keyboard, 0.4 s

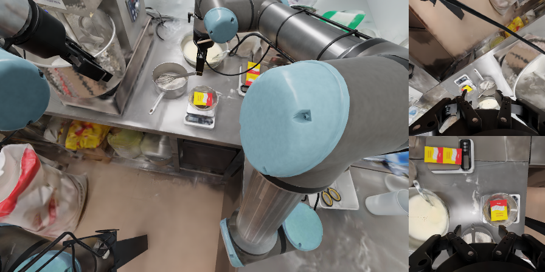R 41 570 574, -1 100 0, -13 0 -99, 87. L -219 369 342, 31 90 31, -71 0 70, 68. Camera 740, 9 90 42, 100 -10 0

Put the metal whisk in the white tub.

R> a5 f22 w3
